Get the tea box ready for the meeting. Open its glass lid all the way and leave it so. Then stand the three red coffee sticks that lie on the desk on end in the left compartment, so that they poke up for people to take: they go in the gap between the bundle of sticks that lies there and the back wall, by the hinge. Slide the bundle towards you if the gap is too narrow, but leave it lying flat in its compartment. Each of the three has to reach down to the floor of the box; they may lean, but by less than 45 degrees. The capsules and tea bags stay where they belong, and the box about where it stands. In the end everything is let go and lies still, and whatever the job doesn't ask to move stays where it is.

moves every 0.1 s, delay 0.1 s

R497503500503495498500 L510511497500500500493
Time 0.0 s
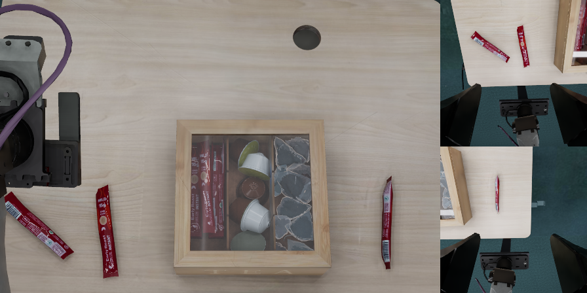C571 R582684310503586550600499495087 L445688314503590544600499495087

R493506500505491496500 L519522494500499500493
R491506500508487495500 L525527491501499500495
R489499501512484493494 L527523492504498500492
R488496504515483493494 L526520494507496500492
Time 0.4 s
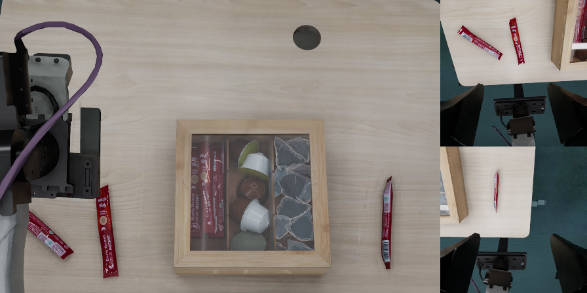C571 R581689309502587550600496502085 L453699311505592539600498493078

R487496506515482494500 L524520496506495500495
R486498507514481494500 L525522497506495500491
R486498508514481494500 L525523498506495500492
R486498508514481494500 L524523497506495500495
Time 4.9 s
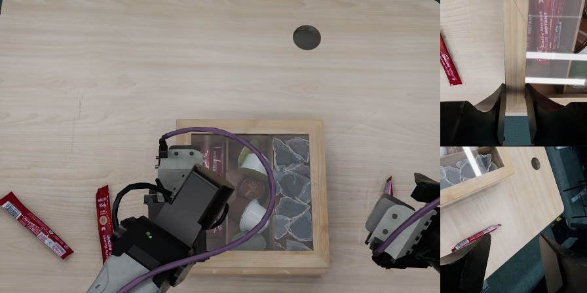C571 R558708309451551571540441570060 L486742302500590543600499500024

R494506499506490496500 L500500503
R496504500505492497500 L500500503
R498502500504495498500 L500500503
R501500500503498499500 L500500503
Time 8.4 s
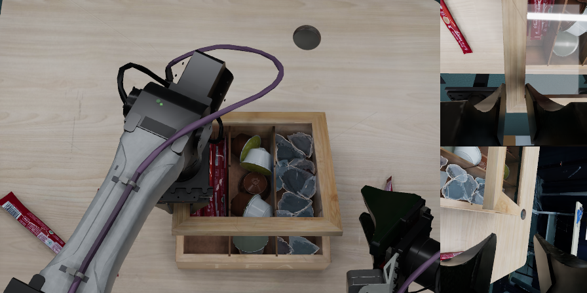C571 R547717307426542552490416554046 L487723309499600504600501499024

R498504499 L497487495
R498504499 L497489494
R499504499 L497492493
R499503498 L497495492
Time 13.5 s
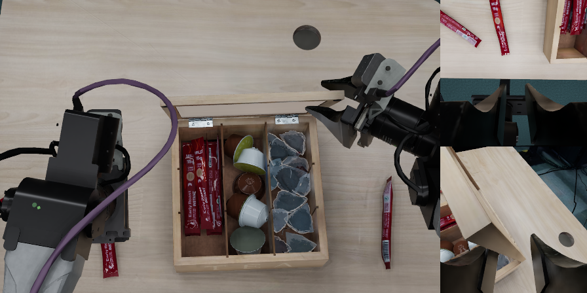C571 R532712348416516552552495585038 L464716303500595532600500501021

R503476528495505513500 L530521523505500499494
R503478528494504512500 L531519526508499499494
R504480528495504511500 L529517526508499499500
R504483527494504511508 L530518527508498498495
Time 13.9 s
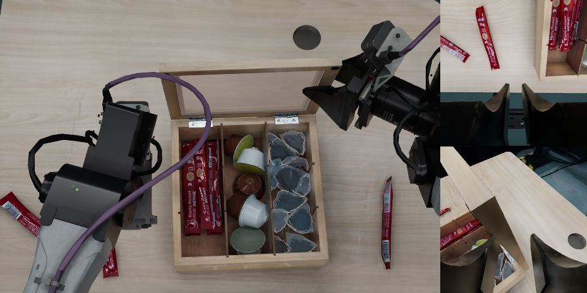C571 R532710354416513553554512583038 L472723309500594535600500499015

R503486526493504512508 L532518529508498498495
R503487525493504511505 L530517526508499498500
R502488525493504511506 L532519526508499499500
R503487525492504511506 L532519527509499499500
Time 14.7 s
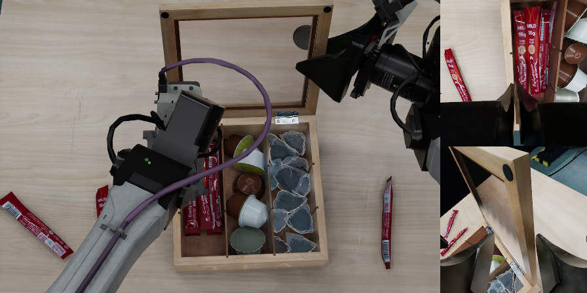C571 R531712363416512553553543573051 L487737324500589545600500500000

R502489517498503506505 L523520517507499498500
R502489516500503505505 L515520510505499499500
R502489515501503504500 L509519505504499499500
R502489514502502503500 L508518503503500499500
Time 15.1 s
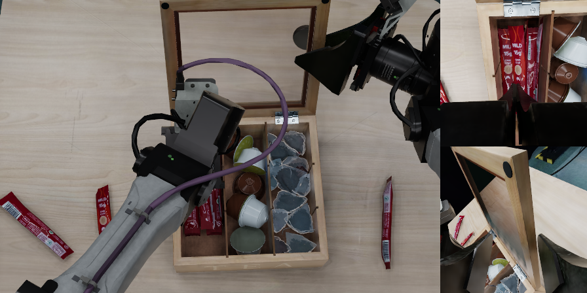C571 R531712365416512554552550570056 L491744328499588548600500501000

R502489513502502503500 L508515502
R502489512503502502500 L508512502
R502488511504502501500 L509510502
R502488510505502501500 L508510502
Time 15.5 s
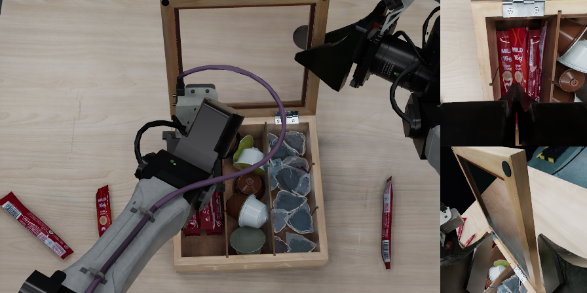C571 R531713366416512554551552568056 L491748328500587549600500502000

R502488510505502501500 L507511501
R502489509505502500500 L507511500
R501489507505502500500 L506510500
R501491505505501500500 L506507500
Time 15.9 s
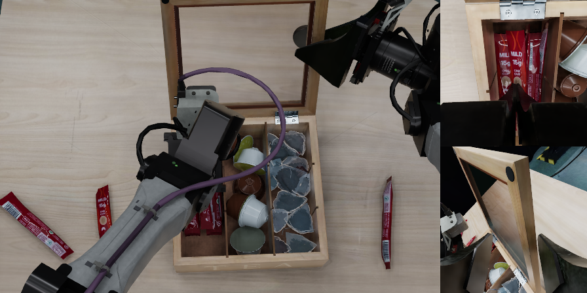C571 R531711367417510554551552569056 L491750329500587550600499502000

R501495503503501500500 L506506500
R501498502 L506506499
L506506499
R501503500 L506506499
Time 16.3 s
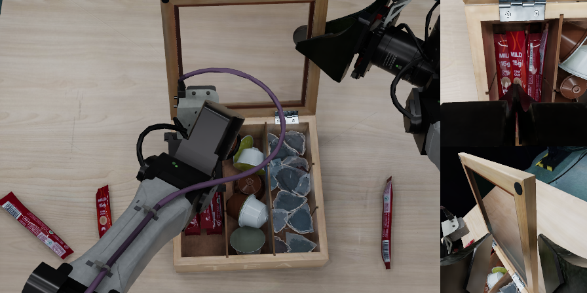C571 R531709368417508555551549570056 L491750329500586550600499502000

R501504500 L506506498
R501504500 L505505498
R501504500 L504505497
R501504500 L503505496
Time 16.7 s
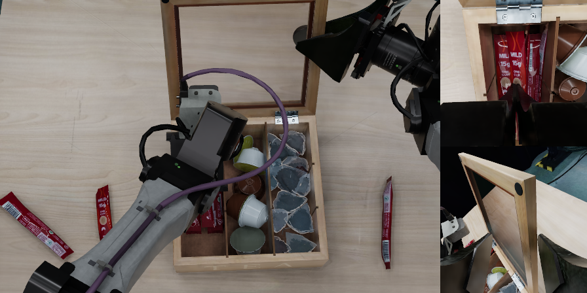C571 R531709368417508555551549570056 L492750330499585552600500501000

R500504500 L503505496
R500504500 L502505496
R500504500 L502504496
R500503499 L502504497
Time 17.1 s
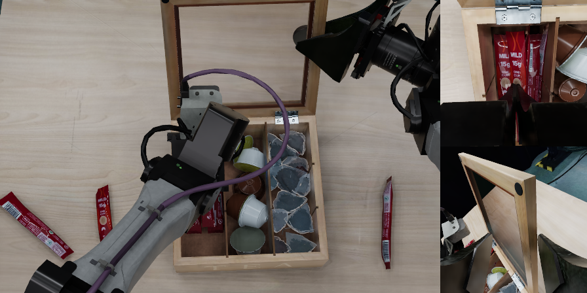C571 R531709368417508555551549570056 L492751330499585552600500502000

R500503499 L502503497
R500503499 L502503497
R500503499 L501503496
R500503499 L502503497
L502503496
L502503496
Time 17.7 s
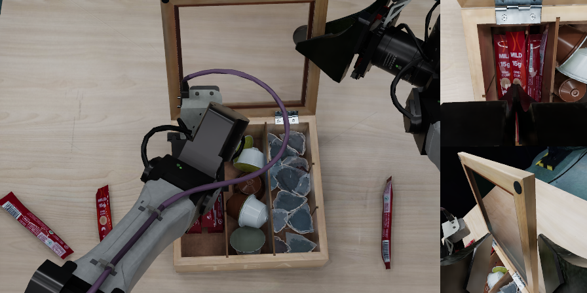C571 R531709368417508555551550570056 L492751330499585552600500502000

L501503497
L502503496
R514501496 L500504494498499499500
R528501492 L498505492498498500500
R535505485494502495500 L498504491497498500500
R534509476489501491500 L498504489497499500500
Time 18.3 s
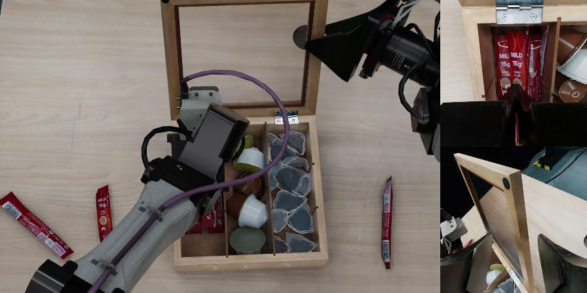C571 R539711369419510558555551566056 L492751330498585553600500503000

R520509469485500488494 L498503487497499500500
R510499467485499487494 L498503486497500500500
R507491468486500485493 L498502484496500500500
R509493470485501484500 L498502482495501500500
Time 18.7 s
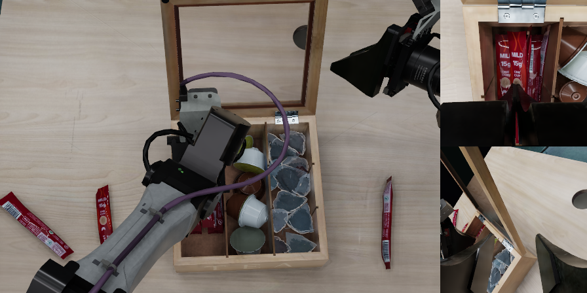C571 R545719362423531555562558554049 L492752330497584554600500505000

R510498469483502483495 L498502481495501500500
R511503467482503483500 L498502479494502500500
R511505466481503483500 L498503478494502500500
R512504466481503483500 L499503477494502500500
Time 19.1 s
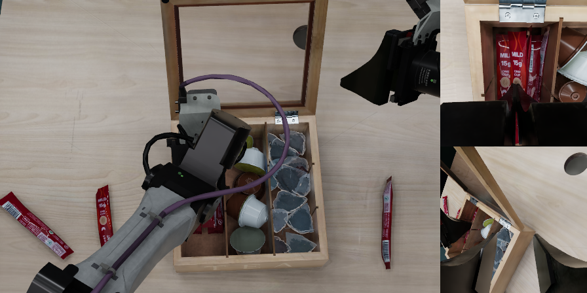C571 R550723356431553550573557539045 L492751330497583556600500506000

R511502467482503483495 L499503476493502500500
R510504468481502483495 L498503474492502500500
R509508467480502484495 L498503473492503500500
R508511467480502484500 L498503472492503500500
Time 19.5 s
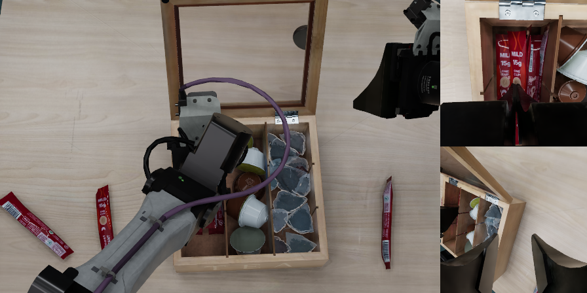C571 R554725348444572541583550526040 L492751329497582557600499507000

R509517467478502484500 L498503471491503501500
R509522467477503484500 L497504472491503501500
R510523468476503485500 L497504471491503501500
R511523468476503485500 L497504470490503501500
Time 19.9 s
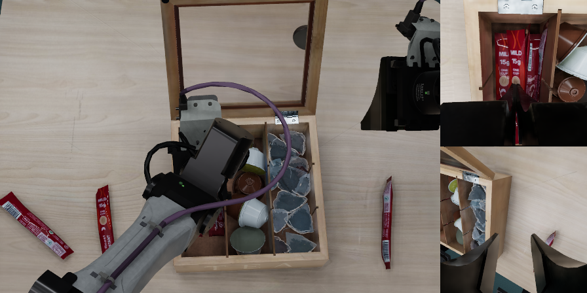C571 R558732341458587527591540514039 L493751328497581558600499507000

R511522468476504485500 L496504470490503501500
R511522467476505485500 L496505470490503501500
R510523466476505484500 L496505469490503501500
R511523466476505484500 L496505469490503501500
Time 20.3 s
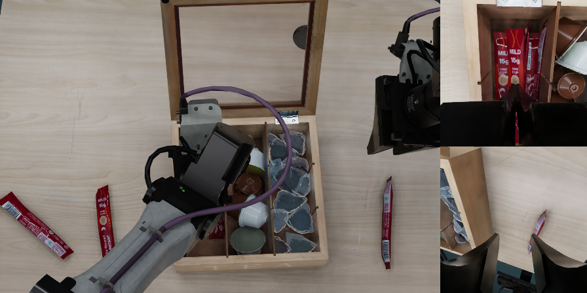C571 R562740334472596509596527503039 L493751326497581558600499506000

R507514473481504488500 L495505471490503501500
R507512474482504489500 L495505471490503501500
R507510475483503490500 L495505472490503501500
R506510475483503490500 L495505472490503502500
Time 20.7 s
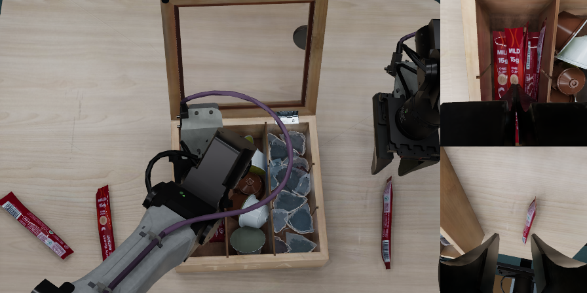C571 R565747328483598495599517496039 L493751325498581558600498506000

R503506479487502493500 L495505473490503502500
R502503481488502493500 L494505473490503502500
R502501482489501494500 L494505473490503501500
R502503481488501494500 L494505472490503501500
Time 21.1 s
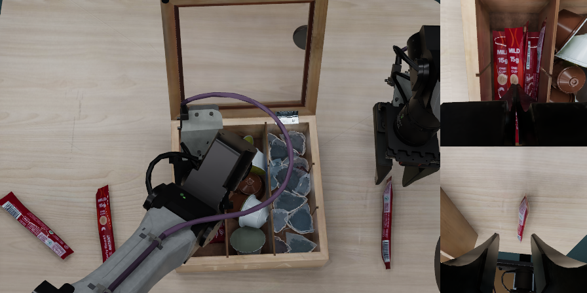C571 R566750326490599488599510492039 L493751325497581558600498507000

R501503481488501495500 L494505473490503502500
R501502481488501495500 L494505473490503502500
R501501481489501495500 L494505473490503502500
R501501481489501495500 L494505473490503502500
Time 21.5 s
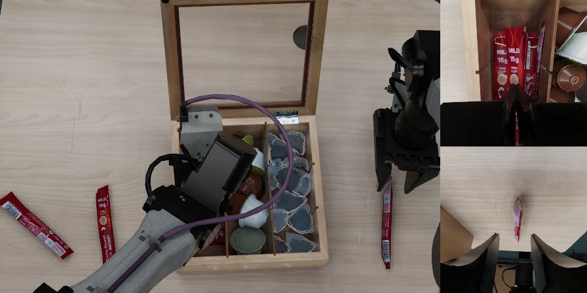C571 R568753324493598482599505490039 L493751324498581558600498507000

R500499483490500496500 L494505473490503502500
R499497484491500497500 L494505474490503502500
R498496485492499498500 L494505474490503502500
R498494486493499498500 L494505476490503502500
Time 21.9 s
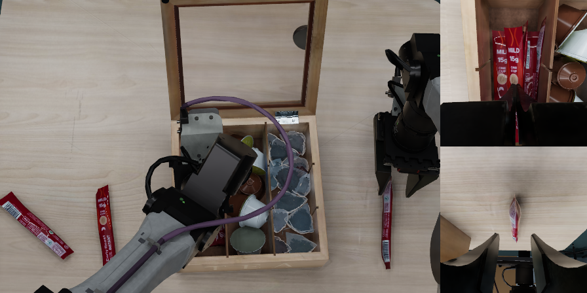C571 R568754323495598480599503489039 L494751323498581558600498506000

R497494486493499498500 L494505479490502502500
R497494486493499499500 L493505483492501503500
R498494488494500499500 L493505487493501503500
R499496491495500499500 L492505489494501504500
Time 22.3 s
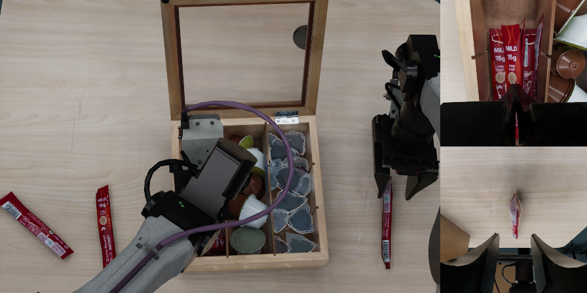C571 R568753321497597476600501490039 L494751320501584555600497504000

R500497495 L492505491495500504500
R500498498 L492504493496500504500
L493504495497500504500
L493503496497500504500
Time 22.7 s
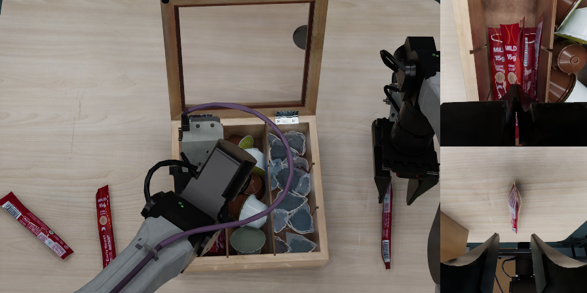C571 R568752319497596473600500490039 L494752318501585553600497504000

L493503497498500503500
L493503497498500503500
L493503498498500503500
L493503498498499503500
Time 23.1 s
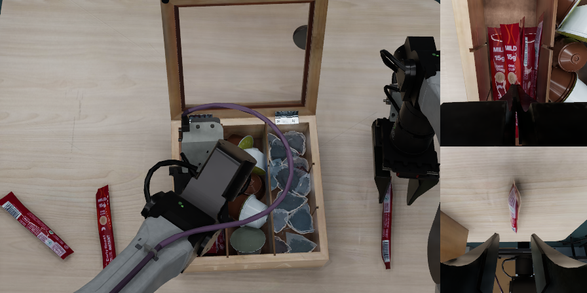C571 R568752319498596473600500490039 L494752318501585552600497504000

L493503498499499503500
L493503498499500503500
L493503498499499503500
L493503498499499503500
L493503498499499503500
L493503498499499503500
R499505501 L493488501499499503507
R499510502501499500500 L493473503499499503500
R499513502501498500500 L494464506500499503500
R499515502501498500495 L493451512504498501514
R499517502501499500495 L496438523511496497506
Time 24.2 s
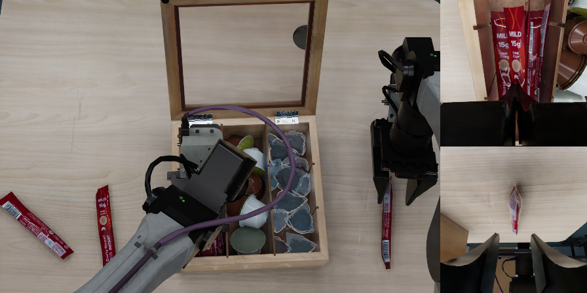C571 R567754320498596473600500491037 L491750310497592539600503502004

R500518500 L498429530516495494500
R501520500 L486435534522490489504
R501520500 L471446534524485487510
R501517501 L474460533522487489506
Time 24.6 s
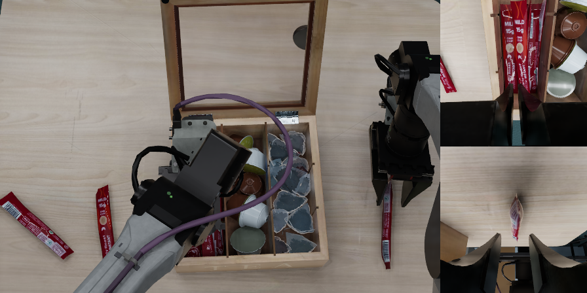C571 R567757320498596472600500491034 L488736311500590543600496507013

R500516501 L473466532523486488510
R501516501 L471469533524485487510
R500516500 L462466536528481484516
R501517500 L462459541532480482510
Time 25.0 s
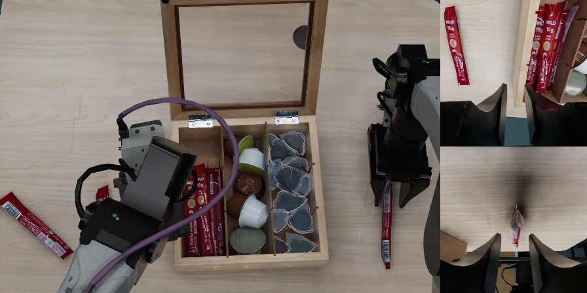C571 R567760320498596473600500491034 L475735308500589546597489521026

R501514500 L463455544534480482515
R501511500 L462455545534481483510
R501509499 L474458544531486489506
R500508499501499500495 L475457543531488491510
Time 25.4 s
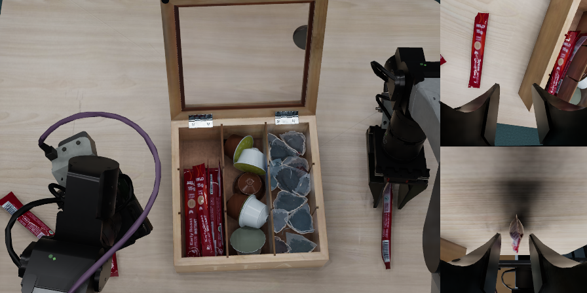C571 R567762320498596473600500491034 L463733308502582557588471538041

R500507499501499500495 L475456542530488492510
R500505499501499500494 L469455541530486492507
R500503501501499500494 L475455540528489496500
R500502501501499501494 L478456538528491498510
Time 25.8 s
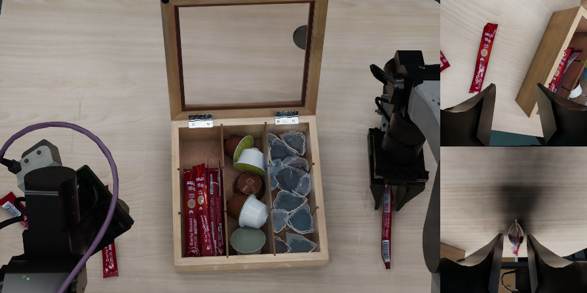C571 R567763320498596473600499491026 L459731310504577563581461544051

R500502501501499501494 L478457537527492499510
R500502501501499501494 L474458536527490499506
R500502501501499501494 L475457537526491500500
R499502502501500501494 L476457536526492501500
